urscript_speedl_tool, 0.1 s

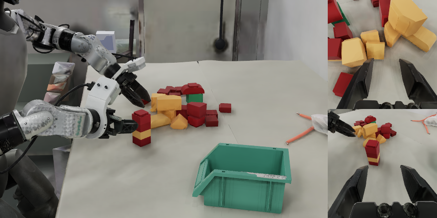R -87 420 903, 53 38 76, 81 2 -58, 52. L -53 484 1185, 72 65 -26, -33 -2 -94, 42. Camera 516, 0 39 92, 100 0 0

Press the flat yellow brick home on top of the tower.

speedl(in_tool([0.000, 0.000, 0.000, 0.00, 0.00, 0.00]), a=5) # right
rq_move(95) # right
speedl(in_tool([-0.011, -0.035, 0.011, 0.02, 0.00, 0.02]), a=5) # left
rq_move(126) # left
